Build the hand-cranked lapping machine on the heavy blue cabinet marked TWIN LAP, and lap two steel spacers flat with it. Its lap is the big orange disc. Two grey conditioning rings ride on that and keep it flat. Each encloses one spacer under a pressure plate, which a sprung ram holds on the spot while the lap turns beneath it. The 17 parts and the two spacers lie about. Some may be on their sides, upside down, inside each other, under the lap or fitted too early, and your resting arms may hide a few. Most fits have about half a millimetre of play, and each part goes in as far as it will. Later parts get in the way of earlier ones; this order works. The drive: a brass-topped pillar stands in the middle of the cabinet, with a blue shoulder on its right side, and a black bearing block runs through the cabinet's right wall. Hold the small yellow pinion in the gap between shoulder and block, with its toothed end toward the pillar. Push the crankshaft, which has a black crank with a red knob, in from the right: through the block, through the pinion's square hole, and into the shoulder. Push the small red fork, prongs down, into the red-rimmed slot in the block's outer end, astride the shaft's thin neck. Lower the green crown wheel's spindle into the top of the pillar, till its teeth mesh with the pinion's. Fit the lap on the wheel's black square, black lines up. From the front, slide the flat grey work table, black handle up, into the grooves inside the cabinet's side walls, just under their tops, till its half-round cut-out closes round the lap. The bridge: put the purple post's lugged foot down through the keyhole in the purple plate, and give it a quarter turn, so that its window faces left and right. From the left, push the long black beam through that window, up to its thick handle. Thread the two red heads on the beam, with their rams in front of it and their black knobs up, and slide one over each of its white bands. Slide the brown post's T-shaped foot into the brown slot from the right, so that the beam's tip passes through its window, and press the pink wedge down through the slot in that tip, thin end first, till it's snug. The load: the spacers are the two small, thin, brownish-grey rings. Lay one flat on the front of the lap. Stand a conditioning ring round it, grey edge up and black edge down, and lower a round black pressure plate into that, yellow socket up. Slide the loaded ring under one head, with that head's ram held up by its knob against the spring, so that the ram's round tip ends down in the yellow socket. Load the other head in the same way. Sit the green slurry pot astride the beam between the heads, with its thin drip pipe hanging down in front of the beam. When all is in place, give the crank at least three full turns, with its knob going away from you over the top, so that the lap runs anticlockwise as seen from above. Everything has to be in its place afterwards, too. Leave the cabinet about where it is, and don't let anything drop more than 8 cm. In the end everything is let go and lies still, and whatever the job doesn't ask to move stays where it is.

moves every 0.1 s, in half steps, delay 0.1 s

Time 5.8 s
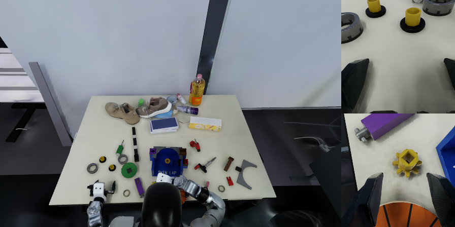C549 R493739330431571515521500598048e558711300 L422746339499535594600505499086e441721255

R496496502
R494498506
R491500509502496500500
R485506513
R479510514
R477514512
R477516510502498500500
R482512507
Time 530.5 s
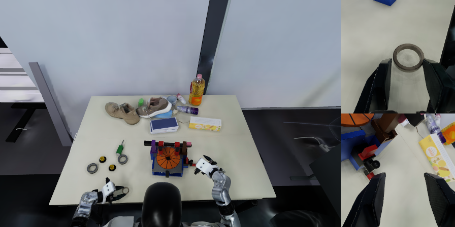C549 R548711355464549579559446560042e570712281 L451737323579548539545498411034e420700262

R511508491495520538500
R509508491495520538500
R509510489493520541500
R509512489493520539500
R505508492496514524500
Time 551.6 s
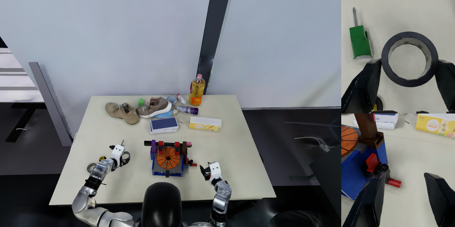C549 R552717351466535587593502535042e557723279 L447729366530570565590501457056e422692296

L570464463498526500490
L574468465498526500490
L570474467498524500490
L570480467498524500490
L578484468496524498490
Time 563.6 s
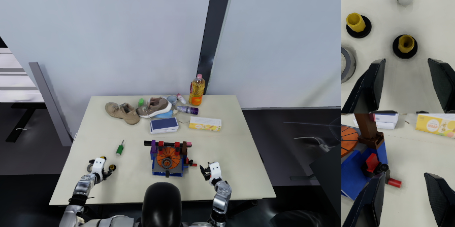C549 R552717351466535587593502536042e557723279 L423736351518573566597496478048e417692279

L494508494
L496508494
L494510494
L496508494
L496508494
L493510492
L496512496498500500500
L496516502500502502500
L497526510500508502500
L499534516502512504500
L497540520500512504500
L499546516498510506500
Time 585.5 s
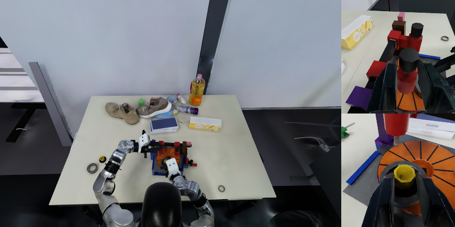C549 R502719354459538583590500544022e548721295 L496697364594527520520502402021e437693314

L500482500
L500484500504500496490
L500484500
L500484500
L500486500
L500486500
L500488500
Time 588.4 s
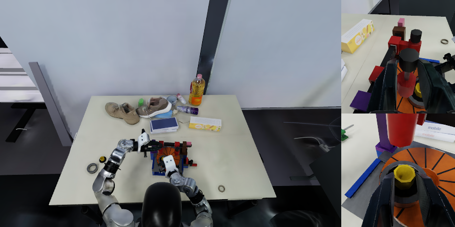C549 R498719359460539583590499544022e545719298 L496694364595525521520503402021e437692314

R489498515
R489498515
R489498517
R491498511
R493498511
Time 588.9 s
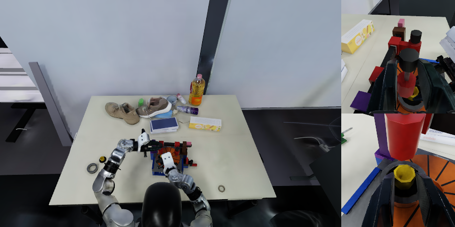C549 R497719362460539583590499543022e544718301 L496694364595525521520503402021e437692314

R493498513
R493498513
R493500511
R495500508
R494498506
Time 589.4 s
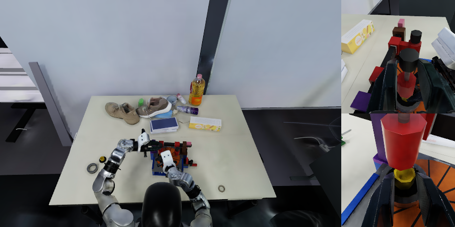C549 R496719365460539583590500543022e543717302 L496694364595525521520503402021e437692314

R496498502
hold
R496498498
R496498498
R496500498
hold
R496498498
R496498498
R496498498
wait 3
R496500498
R494500498
R492498497
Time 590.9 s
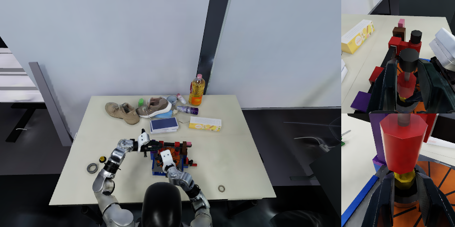C549 R495719365460539583590500543022e543716303 L496694364595525521520503402021e437692314

R492500497
R496500498 L500502502
L500504502
R498502498 L500510502
L500516500
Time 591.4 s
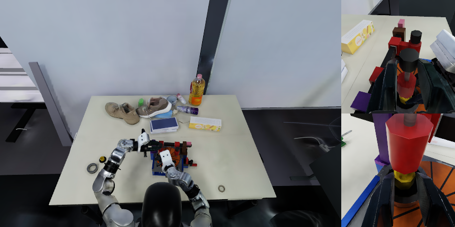C549 R495719365460539583590500543022e542716303 L496694364595524521520504402021e437692314

L500522500
L500526502
L502524500
L500524502
L500526500
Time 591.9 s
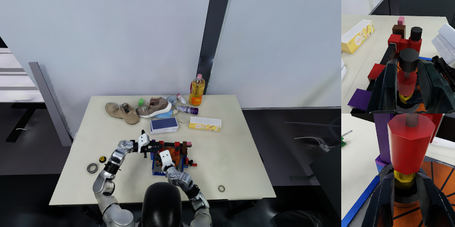C549 R494719365460538583590499543022e542716303 L496696364595524521520504402021e437693314

L500524500
L500520500
L500516500
L500514500
L500514500
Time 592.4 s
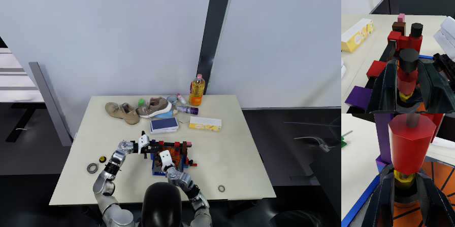C549 R494719365460538583590500544022e542717302 L496698364595523521520504402021e437694313

L500514500
L500512502
L500512500
L500510500
L500510500
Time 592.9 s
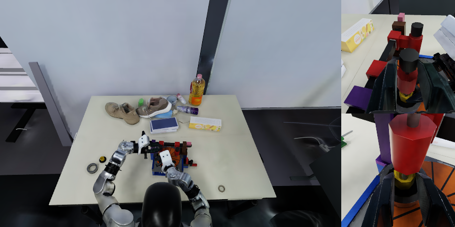C549 R494719365460538583590500544022e542717302 L496698364595523521520504402021e437694313

L500510500
L500510500
L500510500
L500510500
L500510500
L500510500
L500508500
L500508500
L500506500
L500506500
L498506500
L500506500
L500506500
L500506500
L500506500
L498506500
L498506500
L500506500
R500502500500500500514 L500506500498500500520
R500502500500500500513 L498506500498500500520
R500500500500500500511 L500506498498500500516
R504500504 L498504498
R506500504 L498504498
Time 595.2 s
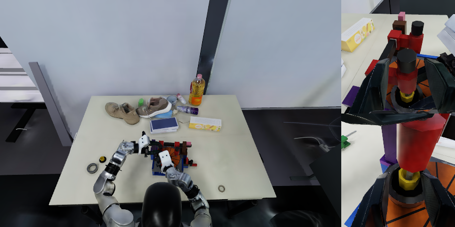C549 R493719364458538582589501545033e542717302 L496699365595523521521504402039e437695313

R506500504 L498504498
R506500504 L498502498
R506500504
R506500504
R504500504
R504500504
R508498497 L492500497
R511494489 L484498495
R518486471 L465492490
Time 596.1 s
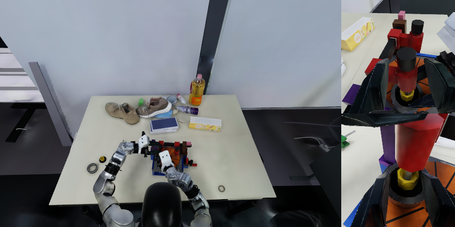C549 R494719364459538583590500544033e542717302 L495699365595524521521504402039e436695313

R521478454 L451486487
R517472453 L451480485
R513468461 L459482487
R514468475 L469488490500498496500
R519472483 L475494494500492498500
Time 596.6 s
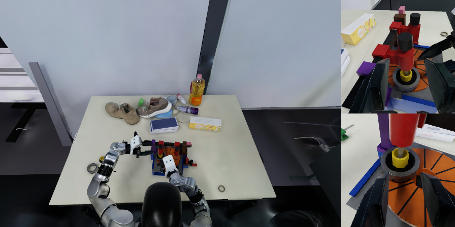C549 R499716356461540583590499543033e544719299 L486697363594525522521504402039e431693309

R537470479502502504500 L465498492498482498500
R554466472500504502500 L457500489496476498500
R566468465498504502500e565482487 L451502487496472498500
R570474465498504502500e582474476 L451500487498470498500
R564480465498504506500 L453496489500472496500
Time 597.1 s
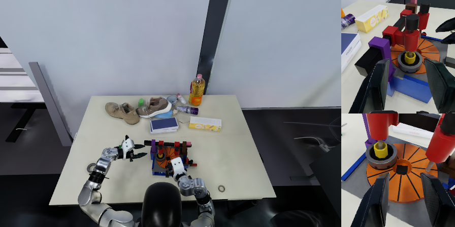C549 R509712352464541584591497541033e549718298 L477700361590527534535502406039e426692302

R556486466499502508506 L453498489500472496500
R564492467501504508506 L453500491500472498500
R568496469500506504500e561482429 L453500491500472498500
R568500469500506504506e555482422 L453504493500472498509
R570498475504506504505 L451504493502472498509
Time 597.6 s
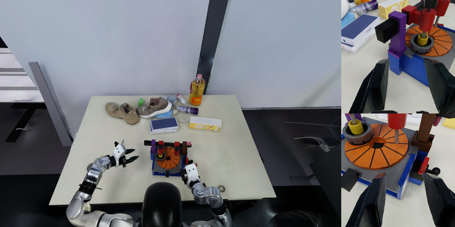C549 R527714343468546583593499536040e565715284 L464704358578531554557498418041e419690290

R569500477504508506500 L449506494502470498506
R577504476506508500505 L449508494502470498507
R579506476504508498505e510492417 L450504496502470500506
R583508478504510498500e510484411 L450506496502472500500
R581506480506510496506 L447510494502472500506
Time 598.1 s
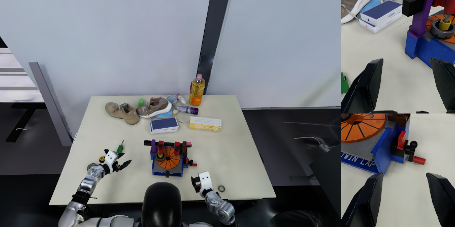C549 R542719335471549582595502532047e568715267 L452710356563533570575496434054e417689280

R577502482510508499506 L448510496502470500506
R579506480508508497500 L445516494500470502500
R581512482508508495500 L447516494500470502506
R579518480506508496500 L443522492498470502506
R575522481504506494500 L443522490496470504500
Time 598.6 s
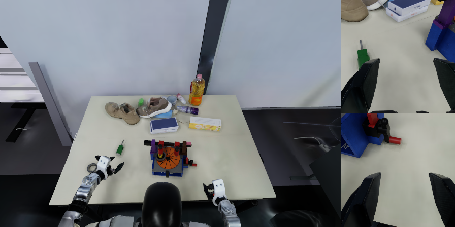C549 R557724330475549583596503527053e568711251 L442714355548534581587496450061e417690273

R573528481504506494500 L443524490496470504506
R569536479504506494500 L443526490496468504506
R565542477504506496500 L443530490496470502500
R561544478502504496500 L435536487494466504506
R559548478 L425542483492462505505
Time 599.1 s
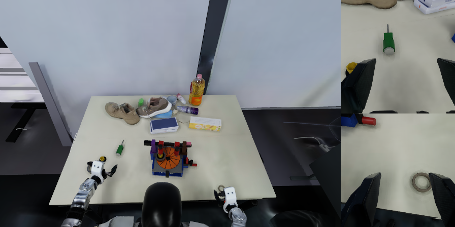C549 R573734324481549585598502521053e564710244 L429720353526537589596496474071e418693267

R543534483 L439534486492468505500
R531524488502502496500 L441536486492470505500
R520514493 L435544483492466505500
R516510495 L441544482492470503500
R510502499 L443544484494470502500
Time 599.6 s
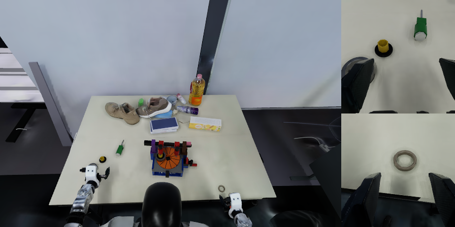C549 R580741321483550585598502519053e563711243 L418727350505540591600496496075e419696265

R504496500 L443544484494472504500
R502492502 L443548482492472505500
R502492502 L461532487494482504500
R502492502 L469526488494484502500
R502492502 L471526488494486502500
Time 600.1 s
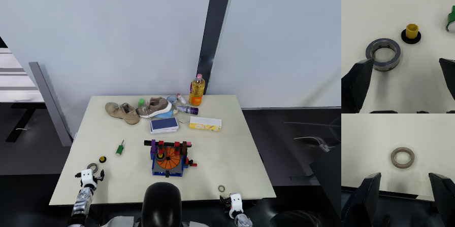C549 R581743320483550585598502518053e563711243 L407735348487543589599497516075e420701265

R502492502 L471528488494486502500
R502492502 L473526488494488504500
R502492500 L477522488496490504500
R502494500 L481516489496492502500
R502496500 L483516489496492502500
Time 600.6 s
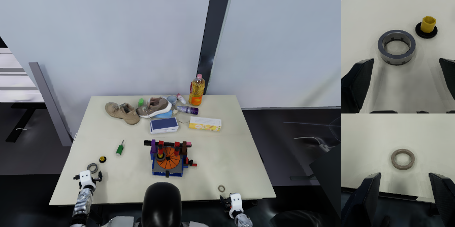C549 R581742321483550585598501519053e563711243 L403739348479544587597498524075e421703265

L483516489496492502500
L483518489496492502500
L485514491496494502500
L491510491
L493506492
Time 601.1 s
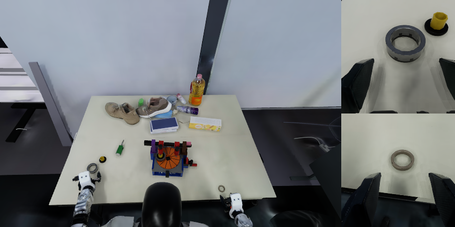C549 R581742321483549585598501519053e563711243 L401741347475545586596498529075e422705266

L495506492
L495506492
L495506492
L495504492
L495504492
L497504492
L495504492
L495504492
L497504492
L495504492
L495504492
R498502506 L496506498
R499506510 L494506504
R495514518 L489512515
R494522525500500500500 L487518519496500504500
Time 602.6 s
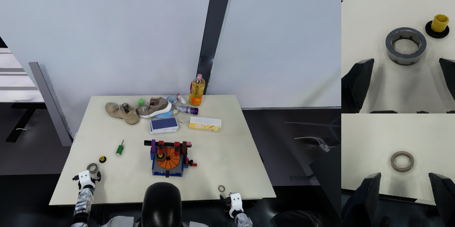C549 R581742322483549585598500520053e563711244 L400741349474544586596498529075e422705268

R494526530 L486520523494500504500
R492528531502500500500 L483526521494500504500
R494524528 L485524519494500502500
R494522525 L485526513494500502500
R495516518 L488520507494500502500
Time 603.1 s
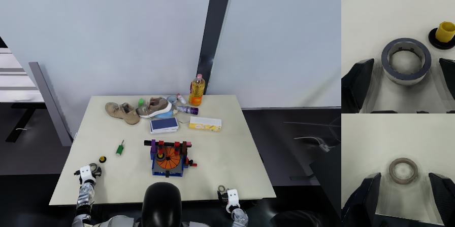C549 R580746327483548586598499520053e564714249 L398743355474544586596498529075e423708275

R495512512 L490518501494500502500
R494508506 L494512496
R496508504 L496508494
R496508502498502502460 L498506494498500502460
R496508500498502502460 L498504494498500502460
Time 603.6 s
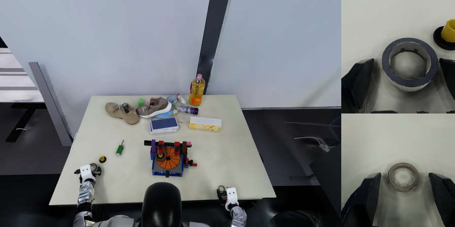C549 R579747330483547586598499520046e564715251 L397745357474545585596499529068e423708278

R498508500498502502461 L498504494498500502460
R498508500496500502467 L498504494496500502460
R496508500496500502467 L498504494498500502460
R496508500496500502467 L498504494498502502460
R496508500 L498504494
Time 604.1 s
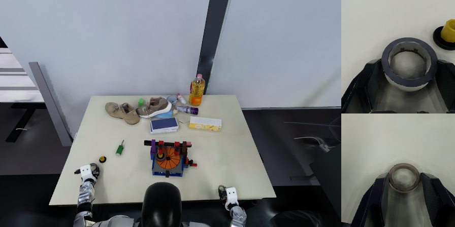C549 R579747330483547586598499520034e564715251 L397746357474545585596499529056e423708278

R496508500 L498504494
R496502498 L498500494
R498496498 L498494494
R498482498 L498480494
R498468500 L496466494
